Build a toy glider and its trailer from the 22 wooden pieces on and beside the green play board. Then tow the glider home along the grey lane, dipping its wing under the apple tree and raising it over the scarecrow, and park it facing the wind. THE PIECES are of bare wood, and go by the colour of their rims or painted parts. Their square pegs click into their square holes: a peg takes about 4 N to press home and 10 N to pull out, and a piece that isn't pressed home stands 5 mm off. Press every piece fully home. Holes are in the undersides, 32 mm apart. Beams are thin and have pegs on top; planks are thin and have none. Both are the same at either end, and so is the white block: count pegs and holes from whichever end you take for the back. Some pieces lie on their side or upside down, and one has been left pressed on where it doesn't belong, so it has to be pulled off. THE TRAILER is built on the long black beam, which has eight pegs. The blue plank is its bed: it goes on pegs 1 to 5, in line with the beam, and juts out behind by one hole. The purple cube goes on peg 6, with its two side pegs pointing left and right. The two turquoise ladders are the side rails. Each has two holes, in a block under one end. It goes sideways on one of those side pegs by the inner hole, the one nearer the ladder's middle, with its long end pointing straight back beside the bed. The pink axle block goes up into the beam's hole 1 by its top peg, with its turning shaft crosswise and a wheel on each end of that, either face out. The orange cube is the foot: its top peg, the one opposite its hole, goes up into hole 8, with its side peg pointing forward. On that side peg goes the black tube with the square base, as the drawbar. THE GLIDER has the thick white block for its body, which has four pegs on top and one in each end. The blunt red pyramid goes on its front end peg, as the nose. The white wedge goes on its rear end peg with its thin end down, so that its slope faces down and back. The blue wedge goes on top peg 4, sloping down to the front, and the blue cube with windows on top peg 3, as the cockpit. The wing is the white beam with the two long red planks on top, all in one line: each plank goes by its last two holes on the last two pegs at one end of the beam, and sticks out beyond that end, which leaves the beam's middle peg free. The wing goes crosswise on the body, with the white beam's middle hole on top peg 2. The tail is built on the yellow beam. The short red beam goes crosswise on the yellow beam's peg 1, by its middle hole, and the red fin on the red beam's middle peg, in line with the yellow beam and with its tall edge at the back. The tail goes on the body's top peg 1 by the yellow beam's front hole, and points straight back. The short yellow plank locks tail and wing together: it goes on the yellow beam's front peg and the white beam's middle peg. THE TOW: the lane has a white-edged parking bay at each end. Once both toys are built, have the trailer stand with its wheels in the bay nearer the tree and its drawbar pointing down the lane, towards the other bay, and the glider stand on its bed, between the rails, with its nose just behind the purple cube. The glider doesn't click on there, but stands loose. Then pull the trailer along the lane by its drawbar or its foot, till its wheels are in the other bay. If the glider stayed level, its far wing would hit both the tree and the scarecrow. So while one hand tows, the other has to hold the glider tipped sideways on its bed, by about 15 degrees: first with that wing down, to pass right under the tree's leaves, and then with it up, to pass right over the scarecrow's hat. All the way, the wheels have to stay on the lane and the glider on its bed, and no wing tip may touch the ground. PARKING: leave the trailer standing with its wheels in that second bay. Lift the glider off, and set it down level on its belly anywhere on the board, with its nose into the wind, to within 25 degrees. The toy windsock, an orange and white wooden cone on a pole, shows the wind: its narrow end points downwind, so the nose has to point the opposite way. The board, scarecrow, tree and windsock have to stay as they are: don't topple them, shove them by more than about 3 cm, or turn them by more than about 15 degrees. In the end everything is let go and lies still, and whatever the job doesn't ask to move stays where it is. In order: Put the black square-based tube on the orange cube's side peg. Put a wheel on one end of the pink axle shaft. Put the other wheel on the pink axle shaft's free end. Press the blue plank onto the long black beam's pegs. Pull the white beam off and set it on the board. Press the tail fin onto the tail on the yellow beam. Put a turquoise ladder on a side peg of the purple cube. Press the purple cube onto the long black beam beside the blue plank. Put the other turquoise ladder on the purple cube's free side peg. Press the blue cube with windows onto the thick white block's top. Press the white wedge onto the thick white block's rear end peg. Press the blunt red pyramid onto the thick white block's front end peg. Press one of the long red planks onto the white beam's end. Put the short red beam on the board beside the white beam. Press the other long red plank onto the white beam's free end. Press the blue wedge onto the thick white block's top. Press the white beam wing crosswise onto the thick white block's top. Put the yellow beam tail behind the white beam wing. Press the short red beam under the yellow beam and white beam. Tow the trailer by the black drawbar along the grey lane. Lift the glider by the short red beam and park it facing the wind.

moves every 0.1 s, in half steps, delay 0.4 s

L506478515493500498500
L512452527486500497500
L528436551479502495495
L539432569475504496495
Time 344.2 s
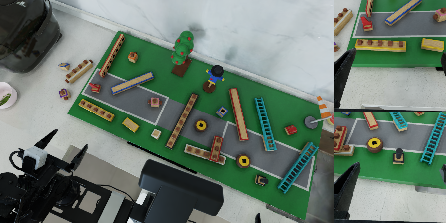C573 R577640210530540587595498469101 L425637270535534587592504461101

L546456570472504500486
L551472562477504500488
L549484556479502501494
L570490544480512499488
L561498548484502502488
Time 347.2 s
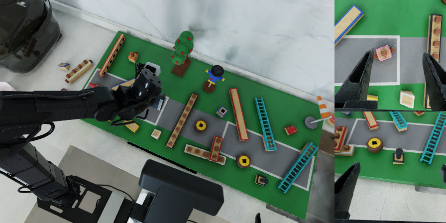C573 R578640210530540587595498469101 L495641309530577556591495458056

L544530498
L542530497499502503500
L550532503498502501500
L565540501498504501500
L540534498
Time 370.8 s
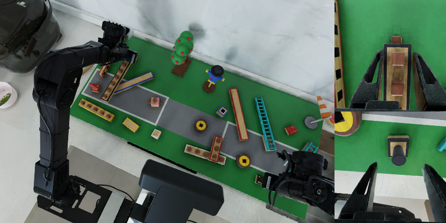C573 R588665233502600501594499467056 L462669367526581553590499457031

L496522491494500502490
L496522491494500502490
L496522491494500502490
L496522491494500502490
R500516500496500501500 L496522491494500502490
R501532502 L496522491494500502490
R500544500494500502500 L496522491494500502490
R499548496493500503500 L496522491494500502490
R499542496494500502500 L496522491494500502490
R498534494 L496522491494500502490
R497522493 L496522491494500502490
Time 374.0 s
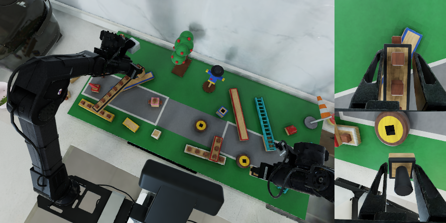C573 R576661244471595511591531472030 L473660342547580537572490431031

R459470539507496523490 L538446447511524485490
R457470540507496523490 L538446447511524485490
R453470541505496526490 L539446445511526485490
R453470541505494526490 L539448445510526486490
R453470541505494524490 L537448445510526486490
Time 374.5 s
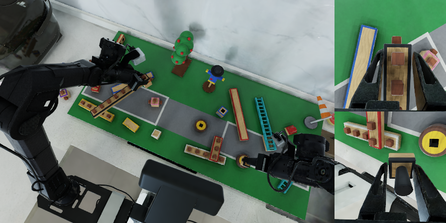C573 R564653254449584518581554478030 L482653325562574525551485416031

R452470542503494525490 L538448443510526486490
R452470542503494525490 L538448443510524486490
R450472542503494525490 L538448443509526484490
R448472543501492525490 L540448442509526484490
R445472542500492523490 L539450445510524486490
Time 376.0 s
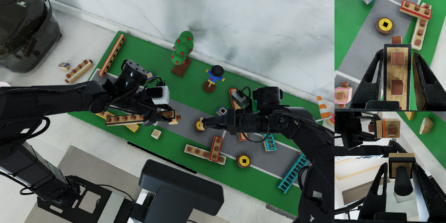C573 R528635281409540507539591487030 L505636286580559487495486401031

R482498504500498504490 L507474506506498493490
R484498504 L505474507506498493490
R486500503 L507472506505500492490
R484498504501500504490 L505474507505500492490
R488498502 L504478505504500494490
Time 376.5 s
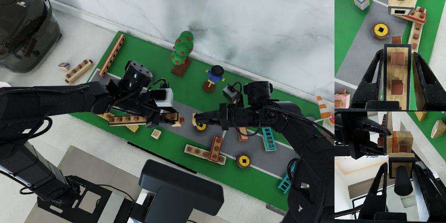C573 R522634283406535505534593487030 L507636285580559486493486401031

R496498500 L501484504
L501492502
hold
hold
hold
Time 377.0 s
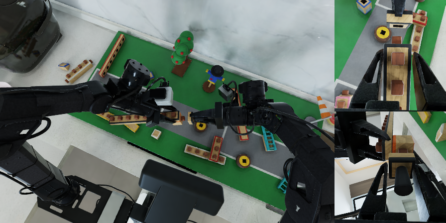C573 R520635284406534505533594487030 L507633285581557487493488401031

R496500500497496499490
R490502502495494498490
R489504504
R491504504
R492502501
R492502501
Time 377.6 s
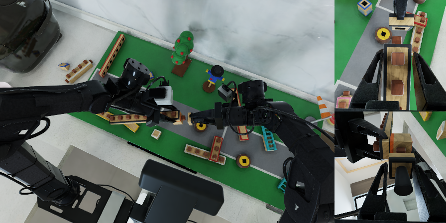C573 R519635284406534502533593485030 L507633285581557487493488401031

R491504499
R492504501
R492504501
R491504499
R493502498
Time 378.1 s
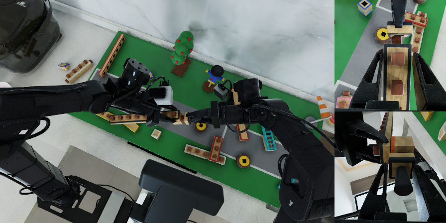C573 R517635284406534501533593486030 L507633285581557487493487401031

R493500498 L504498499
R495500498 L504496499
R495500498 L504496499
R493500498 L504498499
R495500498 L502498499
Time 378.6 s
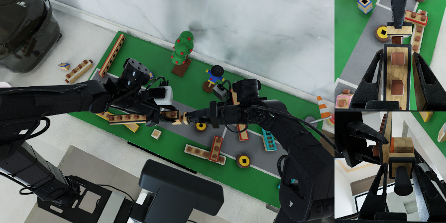C573 R517636284406534502533593486030 L507633285581558487493487401031

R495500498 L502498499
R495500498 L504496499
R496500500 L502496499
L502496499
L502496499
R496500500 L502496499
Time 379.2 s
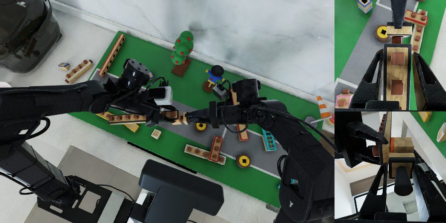C573 R517636284406535502534593486030 L507634285581558487493487401031

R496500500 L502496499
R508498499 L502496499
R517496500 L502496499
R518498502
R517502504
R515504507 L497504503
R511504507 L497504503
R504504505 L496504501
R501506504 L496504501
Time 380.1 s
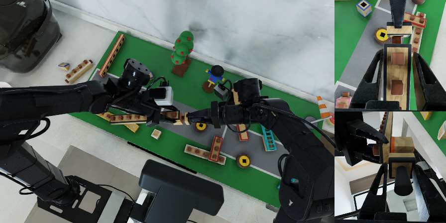C573 R518635284406534501534593487030 L508633285582556486492488401031

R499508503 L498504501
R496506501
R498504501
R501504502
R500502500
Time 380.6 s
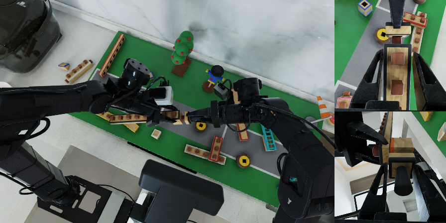C573 R517636284406534501533593487030 L507633285582556487492488401031

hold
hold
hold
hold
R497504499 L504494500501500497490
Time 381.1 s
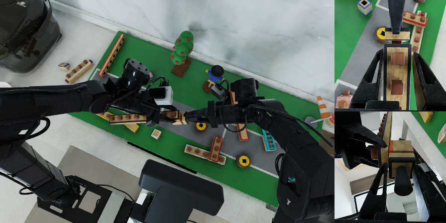C573 R516636285406534501533593487030 L507633285581557487493487401031

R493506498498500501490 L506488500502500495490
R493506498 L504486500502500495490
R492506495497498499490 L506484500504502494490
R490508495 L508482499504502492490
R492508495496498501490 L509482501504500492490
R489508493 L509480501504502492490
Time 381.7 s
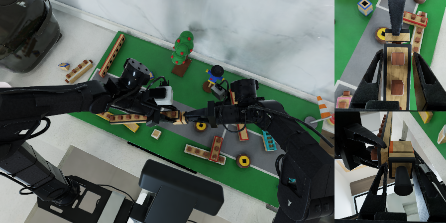C573 R515636285406534502533593487030 L507633285582556487493488401031

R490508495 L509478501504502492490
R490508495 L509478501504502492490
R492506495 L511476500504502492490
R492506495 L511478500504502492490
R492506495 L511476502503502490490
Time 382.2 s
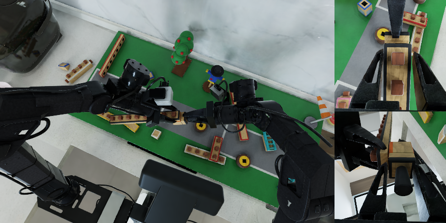C573 R515637284406534502534593486030 L507633285581557487493488401031

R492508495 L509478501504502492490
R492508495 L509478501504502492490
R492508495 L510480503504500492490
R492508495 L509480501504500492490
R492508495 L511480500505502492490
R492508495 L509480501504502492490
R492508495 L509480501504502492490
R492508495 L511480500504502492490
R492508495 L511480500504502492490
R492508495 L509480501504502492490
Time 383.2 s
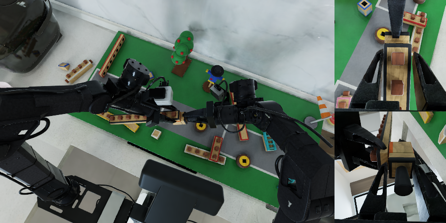C573 R515637285406534502533593486030 L507633285581557487493488401031

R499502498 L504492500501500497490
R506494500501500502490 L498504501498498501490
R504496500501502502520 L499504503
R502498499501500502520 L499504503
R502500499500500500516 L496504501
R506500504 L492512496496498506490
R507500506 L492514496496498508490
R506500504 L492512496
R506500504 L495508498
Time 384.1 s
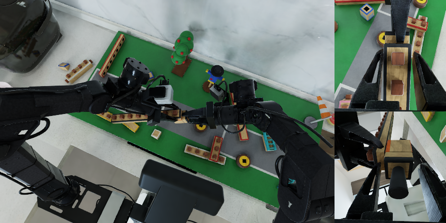C573 R514636284406533501533593485049 L508631286583554488493489401031

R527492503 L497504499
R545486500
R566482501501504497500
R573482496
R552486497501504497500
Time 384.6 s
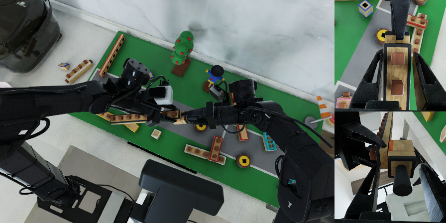C573 R515636283406533500533594487049 L508632286582556487493488401031

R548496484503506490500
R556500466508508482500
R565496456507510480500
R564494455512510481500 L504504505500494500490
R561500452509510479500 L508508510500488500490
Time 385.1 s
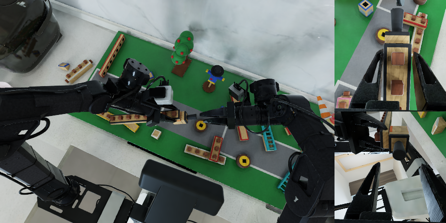C573 R529633282407536503535593489049 L507633286582556488493488401031

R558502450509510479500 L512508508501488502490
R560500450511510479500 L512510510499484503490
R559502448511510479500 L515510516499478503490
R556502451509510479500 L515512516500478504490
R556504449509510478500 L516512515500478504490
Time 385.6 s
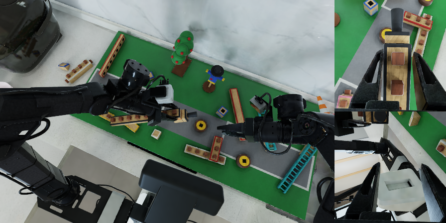C573 R544632271415551514550586494049 L508634288582557494501488401031

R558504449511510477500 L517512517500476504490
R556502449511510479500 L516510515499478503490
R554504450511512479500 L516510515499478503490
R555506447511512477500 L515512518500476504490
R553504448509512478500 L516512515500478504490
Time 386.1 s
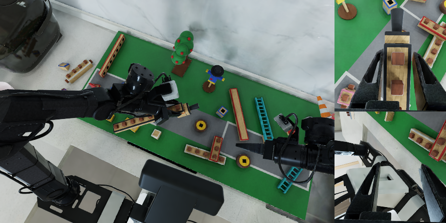C573 R558633259427564525565576498049 L511636293579560512523488403031

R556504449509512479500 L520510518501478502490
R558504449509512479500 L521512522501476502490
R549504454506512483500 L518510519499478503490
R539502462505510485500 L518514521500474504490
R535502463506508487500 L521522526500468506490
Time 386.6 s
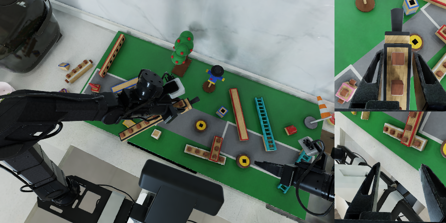C573 R571634247442573537579562501049 L514640298571564528544489411031

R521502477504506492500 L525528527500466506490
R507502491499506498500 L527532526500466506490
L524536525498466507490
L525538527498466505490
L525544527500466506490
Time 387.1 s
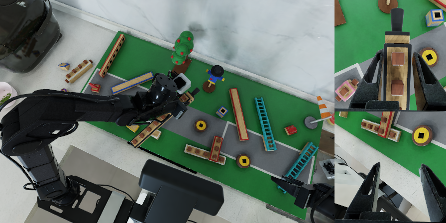C573 R581635238454577544586551499049 L517644305558567547568492427031

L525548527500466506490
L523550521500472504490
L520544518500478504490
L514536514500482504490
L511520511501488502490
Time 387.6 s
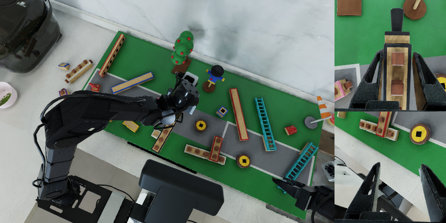C573 R581635238455577545586551498049 L521656313533570563590497456031

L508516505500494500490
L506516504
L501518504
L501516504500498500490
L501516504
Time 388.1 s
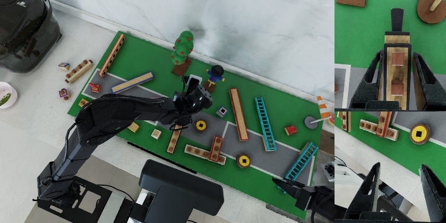C573 R581635238455577545586551498049 L523663316524572565594500466031

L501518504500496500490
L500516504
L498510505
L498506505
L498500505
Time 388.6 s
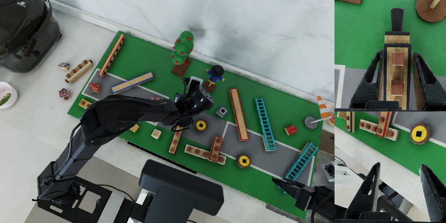C573 R581635238455577545586551498049 L524666315523572565594500467031

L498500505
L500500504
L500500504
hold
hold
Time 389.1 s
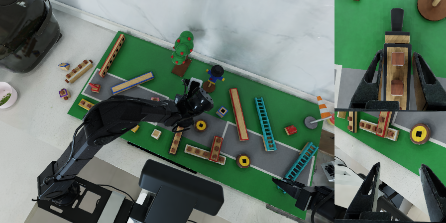C573 R581635238455577545586551498049 L524668316522572566595500468031

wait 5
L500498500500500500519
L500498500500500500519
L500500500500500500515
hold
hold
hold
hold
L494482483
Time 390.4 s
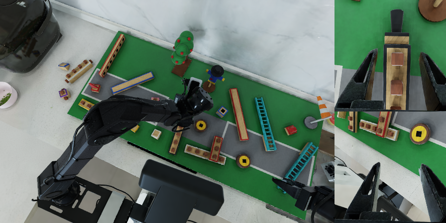C573 R581635238455577545586551498049 L524668316523572566595500468048

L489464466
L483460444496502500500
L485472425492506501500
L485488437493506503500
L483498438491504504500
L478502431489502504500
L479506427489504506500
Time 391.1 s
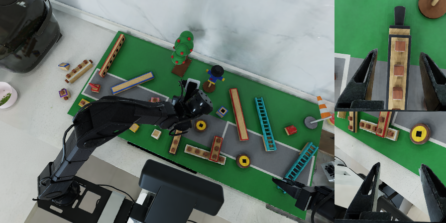C573 R581635238455577545586551498049 L521661309522573565595498469048

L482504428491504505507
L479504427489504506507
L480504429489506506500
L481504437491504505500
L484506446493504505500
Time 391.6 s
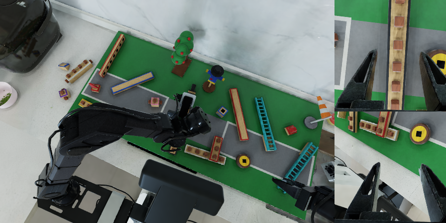C573 R581635238455577545586551498049 L516661294521578559595498470051

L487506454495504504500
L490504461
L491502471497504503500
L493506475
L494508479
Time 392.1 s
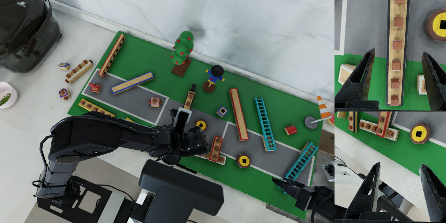C573 R581635238455577545586551498049 L511663280519583553595499469054

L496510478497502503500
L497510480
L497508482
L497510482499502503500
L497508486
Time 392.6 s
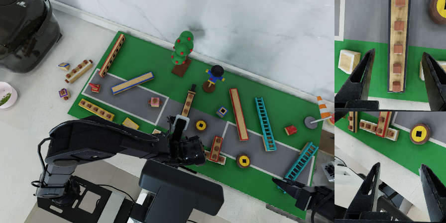C573 R581635238455577545586551498049 L509664276518584552595499468054

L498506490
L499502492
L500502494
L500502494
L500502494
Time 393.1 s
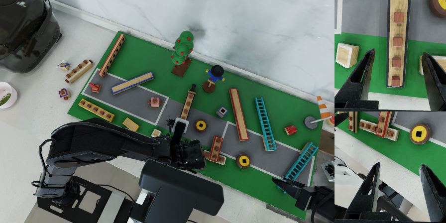C573 R581635238455577545586551498049 L509664274517584551595500469054

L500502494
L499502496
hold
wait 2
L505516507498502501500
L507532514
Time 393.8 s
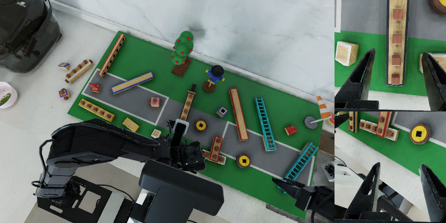C573 R581635238455577545586551498049 L509665273517585551594500467054

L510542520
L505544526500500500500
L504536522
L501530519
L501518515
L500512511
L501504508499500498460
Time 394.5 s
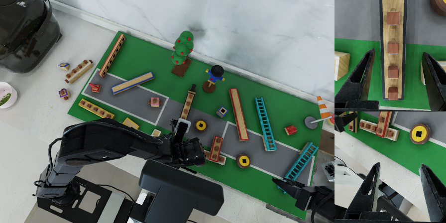C573 R581635238455577545586551498049 L511673276518585550594500465054

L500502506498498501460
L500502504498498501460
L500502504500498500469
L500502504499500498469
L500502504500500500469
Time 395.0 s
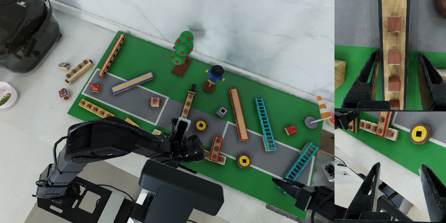C573 R581635238455577545586551498049 L512675277518585550594500465032

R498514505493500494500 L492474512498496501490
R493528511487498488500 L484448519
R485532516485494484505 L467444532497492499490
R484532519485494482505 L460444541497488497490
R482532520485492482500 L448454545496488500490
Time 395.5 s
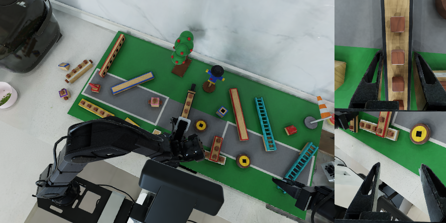C573 R582636238457579544587550495049 L511675277517585549594501465032

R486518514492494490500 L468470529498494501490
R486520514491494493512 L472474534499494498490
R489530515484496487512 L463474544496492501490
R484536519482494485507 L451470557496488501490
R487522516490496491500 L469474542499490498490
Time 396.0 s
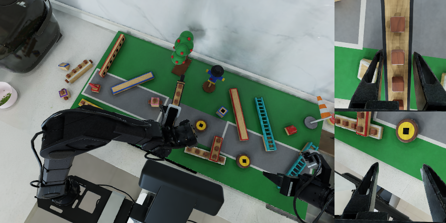C573 R579643242468589532593536492053 L501665286512588547596501473032

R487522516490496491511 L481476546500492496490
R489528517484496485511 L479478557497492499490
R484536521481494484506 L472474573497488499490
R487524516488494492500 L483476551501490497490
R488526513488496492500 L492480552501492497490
